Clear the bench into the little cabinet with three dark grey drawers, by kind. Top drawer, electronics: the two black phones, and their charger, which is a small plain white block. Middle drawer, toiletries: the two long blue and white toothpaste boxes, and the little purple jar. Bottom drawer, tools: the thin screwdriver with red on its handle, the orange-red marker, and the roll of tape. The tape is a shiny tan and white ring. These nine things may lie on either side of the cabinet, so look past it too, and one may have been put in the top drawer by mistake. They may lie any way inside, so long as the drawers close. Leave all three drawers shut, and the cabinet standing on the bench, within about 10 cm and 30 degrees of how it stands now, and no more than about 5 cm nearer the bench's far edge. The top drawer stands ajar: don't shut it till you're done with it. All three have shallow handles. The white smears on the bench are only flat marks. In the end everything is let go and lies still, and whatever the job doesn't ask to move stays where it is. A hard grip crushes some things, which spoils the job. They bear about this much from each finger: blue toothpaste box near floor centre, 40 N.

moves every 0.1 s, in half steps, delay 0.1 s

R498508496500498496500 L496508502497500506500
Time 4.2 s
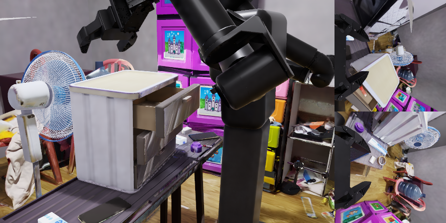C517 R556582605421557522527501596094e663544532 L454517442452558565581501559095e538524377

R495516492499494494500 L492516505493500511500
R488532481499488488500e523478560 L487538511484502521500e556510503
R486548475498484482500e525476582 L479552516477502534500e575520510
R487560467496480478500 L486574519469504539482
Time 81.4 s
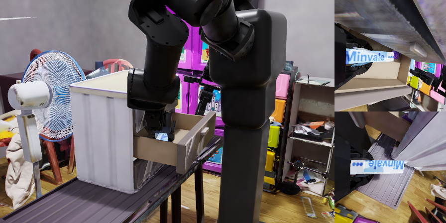C517 R536607560469595491502510599042e615531617 L497597479511574567599499485036e510486384

L496520502
L502510500498500500514
L502504500498500500514
L502500504500500500510
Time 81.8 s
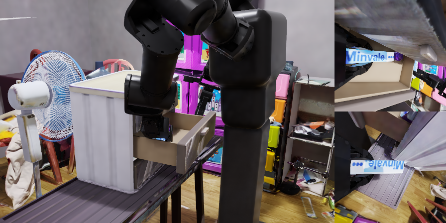C517 R536606560469595491501510599042e614530617 L496600478510575566599499485042e508490384

hold
hold
hold
hold
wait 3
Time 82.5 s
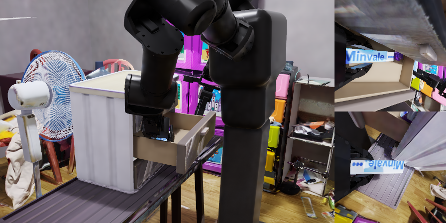C517 R536606560469595491501510599042e615530617 L496600479510575566599499485048e508489384

R508494495500496502490 L500490500
R513486493500490502490 L500480498
R529468484498478504490 L499468490
R536452477497470506490 L501460486502500502500
R537442467499462510490 L506450475505502512500
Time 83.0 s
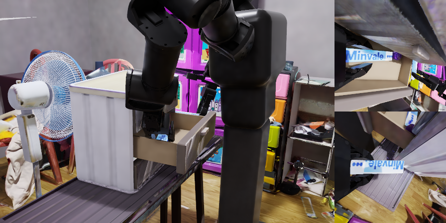C517 R540602557469594485490512599042e617527618 L496596478510574566599499485048e511485384

R533436459499458512490 L511444465508504519500
R515432443497452514490 L518434454513508533500
R492434432496448518490 L520428448516512547500
R463438415496442518490 L525436442518512549500
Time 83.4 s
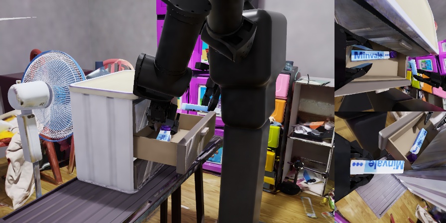C517 R546589547468591472458513590042e615522619 L499583471500569572596521480048e523472385

R444442408498440518490e349562493 L525444440520514548500
R430450404499444514490e315546475 L527458436522516548500e593512486
R426458404503448512490 L529466435522516548500e597534480
R430474406511452509490 L529478437522516548492
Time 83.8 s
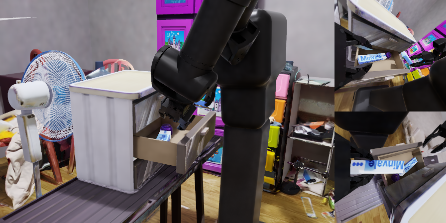C517 R535578527474587458423507564042e586530616 L506571459487554583578558475048e541469385

R434488405517456507490 L529488437522518546492
R445512418518464504490e357450424 L525500442524518542489
R454528434518472502490e393454427 L523506444523518540493
R466554455522476500490 L520516450523520538494
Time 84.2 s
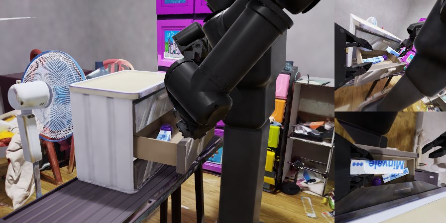C517 R522577509482590461408498539042e553526601 L513569447486534593551583477039e555482380

R473572464522478496490 L516522452521520536500
R489584483521480490490 L515532459523522536500
R500586496523480488490e464494451 L517538460525526538500
R506570503519484488490e469468468 L513540467525526534500
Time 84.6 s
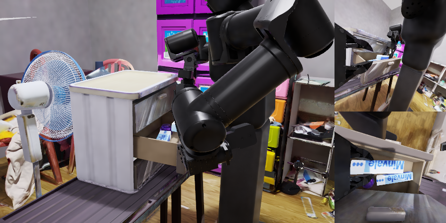C517 R517592503491596473403497523042e541527587 L518574437497515599522597486035e560500378

R505554510515488491490 L512540471523524530500
R503536508510496495490 L508532481516516521500
R502522502 L505522490509510511500
R502512500500500500514e494474502 L501510494504504506500e455484492
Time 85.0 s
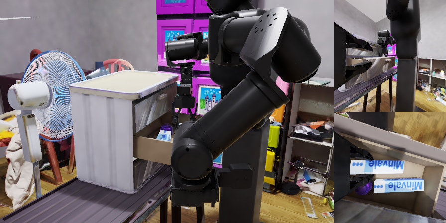C517 R518601504497598482401500516041e537523583 L520580432510501599501600499035e555510377

R502506498500500500510e494470504 L507506493
R497504506502500502507 L508504495
hold
hold
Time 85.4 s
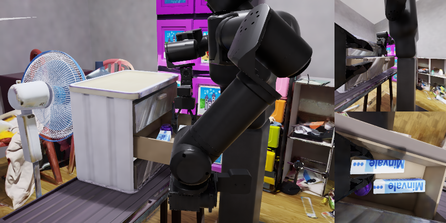C517 R518602504497598482401500516050e536520583 L520581432511500599500600500035e550508376

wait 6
R500488500
R500478500
R498458502e495448506
R500446504498500502500e495432512 Le484488497
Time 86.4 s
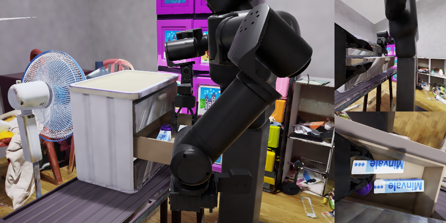C517 R519599504498598481401501516050e537518584 L521581431511500599500600500035e550508376

R506432528491502509500 L501500512e484486497
R522424546481506514500 L508502521
R531434562475516514500 L510498543
R540446571473520510500e633486627 L509498559
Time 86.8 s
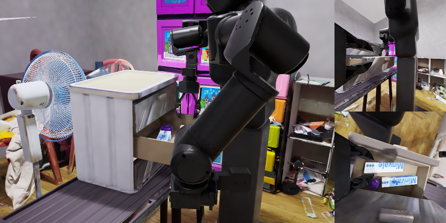C517 R521586511491596472402496521050e546509597 L521582435511501599500600499035e548507375

R545460587473528508508e671496622 L497496558e488498499
R544468599475534508508 L482494550e476500498
R548478598478536504531 L473496540
R546480596480536504527 L467498535
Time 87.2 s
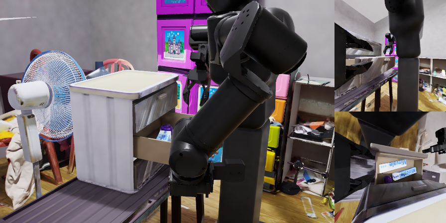C517 R530578530478588458409497542059e582508619 L520582445511500599501600499035e546507375

R537484581484532505531 L441496539
R532490572490528503518 L425496542
R524494546494520501510 L413496543
R514496529496512500500 L411498544
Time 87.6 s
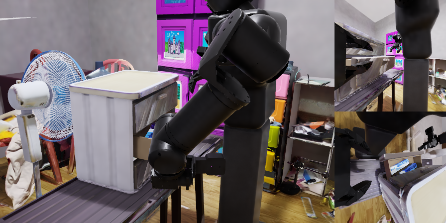C517 R537575546466583456421500561092e619507621 L509582453511500599501600500035e538511375

R507498509 L409498544e415514513
R502500504 L409498544e409508518
L427500536
L440500529
